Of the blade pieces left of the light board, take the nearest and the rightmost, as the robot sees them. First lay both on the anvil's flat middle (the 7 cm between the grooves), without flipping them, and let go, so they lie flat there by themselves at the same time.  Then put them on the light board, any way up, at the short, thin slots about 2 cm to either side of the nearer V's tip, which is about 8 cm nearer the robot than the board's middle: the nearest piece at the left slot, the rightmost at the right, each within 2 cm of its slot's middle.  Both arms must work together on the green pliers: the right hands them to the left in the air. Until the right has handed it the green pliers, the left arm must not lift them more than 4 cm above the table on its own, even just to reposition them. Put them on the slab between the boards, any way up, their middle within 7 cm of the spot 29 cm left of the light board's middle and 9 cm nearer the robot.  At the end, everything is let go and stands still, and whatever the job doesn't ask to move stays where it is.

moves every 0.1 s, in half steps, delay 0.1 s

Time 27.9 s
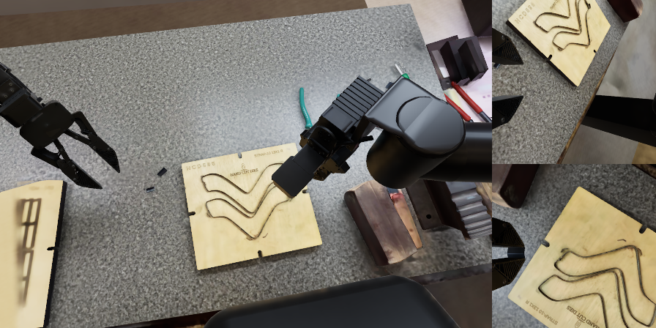C571 R539667301500600500430500571013e618594273 L434656293552571452432500427039e395590249

R615468476500524500490
R614470478500524500490
R614470478502522500504
R618474482502524500500
R619476487500526500500
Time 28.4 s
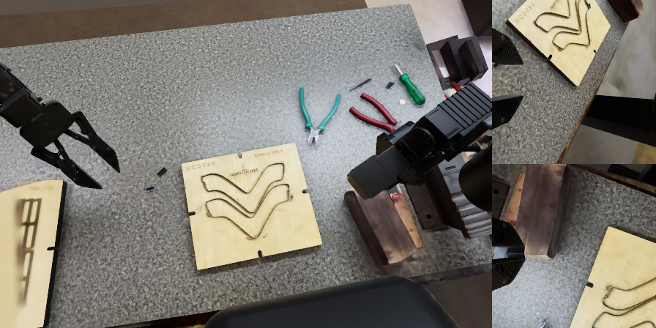C571 R568659295500600500446500584013e638586249 L434656293552571452432500427039e395590249

R622482495500526500500
R623486503502524500500
R622494507502524498490
R618498511502524498504
R592510509500520500500
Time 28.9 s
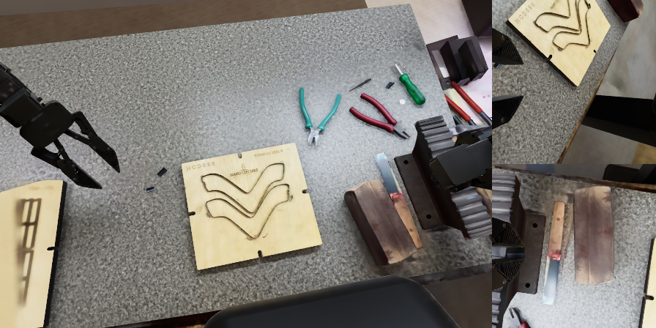C571 R598656294500600500465500594013e645578224 L434656293552571452432500427039e395590249

R570520508500516500500
R534532501500508500490
R512540498e499492506
R503532494498500500504e499494510
R503522494
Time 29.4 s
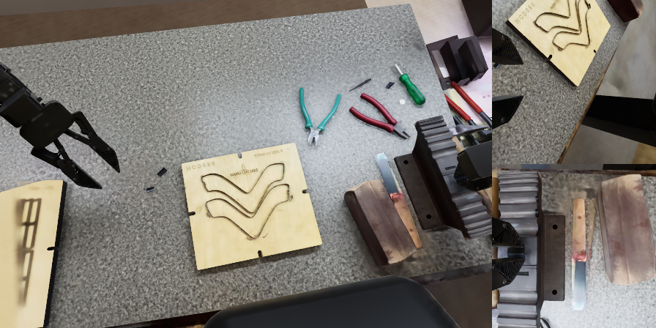C571 R610662295500600501474499596013e645576219 L434656293552571452432500427039e395590249

R500514500
R500512500498500500490
R500508498500500500514
R502504498500500500512
R502502498500500500509
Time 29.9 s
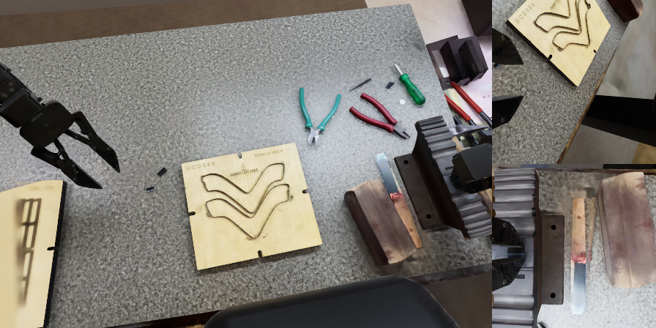C571 R610664295500600500474500596014e645576220 L434656293552571452432500427039e395590249

hold
hold
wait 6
R500486500
R500472500
R497456506
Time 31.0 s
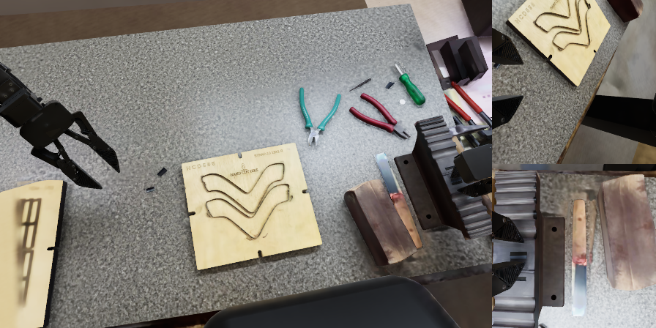C571 R610663294500600500474500597023e645576220 L434656293552571452432500427039e395590249

R496450512
R494464527
R494480540
R494494540
R494502540
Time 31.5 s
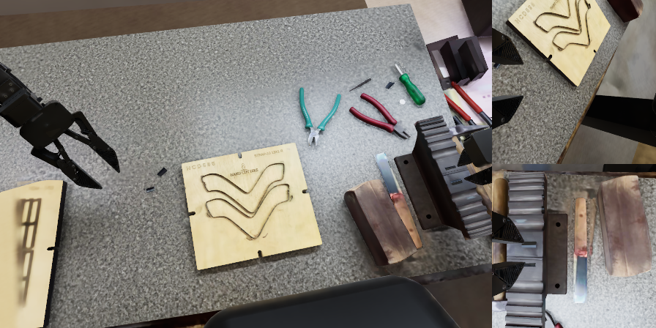C571 R610656299500600500473500596023e645576222 L434656293552571452432500427039e395590249

R497502524
R499498508
R500496502
R500496502
hold
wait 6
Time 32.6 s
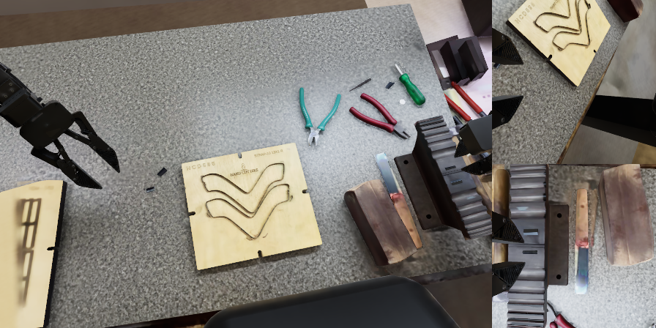C571 R609656303500600500473500596023e645578226 L434656293552571452432500427039e395590249

R494516499500502500500
R488532498500504500500
R489542494
R493540493
R497530493
R499520496
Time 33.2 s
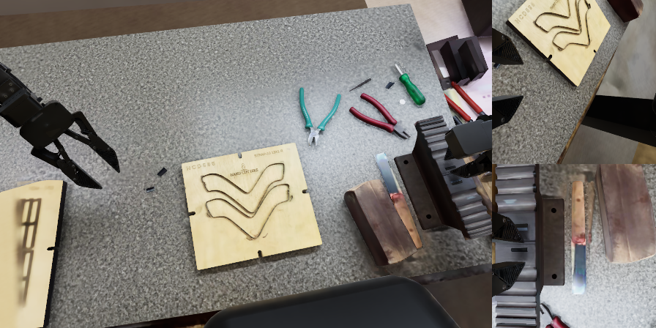C571 R607663303500600501475499597023e645579228 L434656293552571452432500427039e395590249

R500514498
R501514496
R501510496498502500482
R501506496498502500482
R498504498498500500488
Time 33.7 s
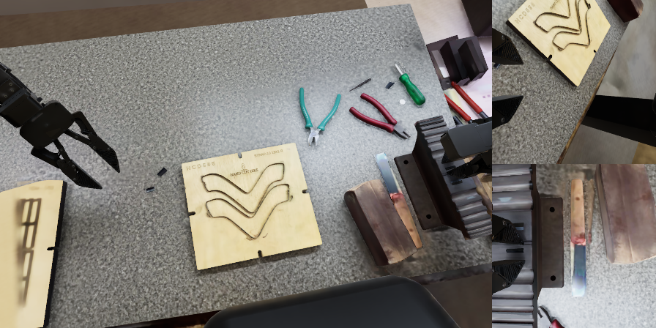C571 R607665303500600501476499597013e644579228 L434656293552571452432500427039e395590249

R499504496
R499504496
R499504496
R499492496
R501482496
R500464502
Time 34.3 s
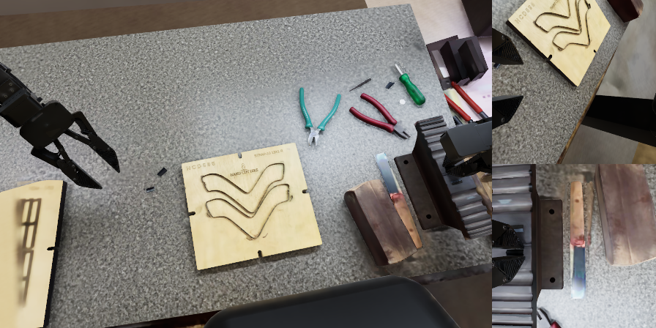C571 R607665303500600499476501597009e644579228 L434656293552571452432500427039e395590249

R499454504
R497470504
R499488504
hold
hold
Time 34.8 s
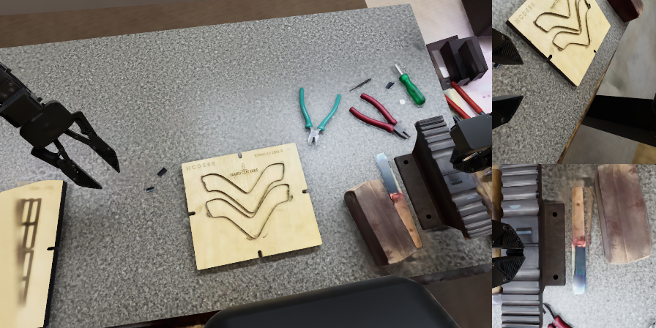C571 R607658303500600499476501597009e645578227 L434656293552571452432500427039e395590249

hold
R487490494502496500500
R473482490502492500500
R443486478500482500500
R417494470500476500500
R396502461500470500500
R389504458500468500500
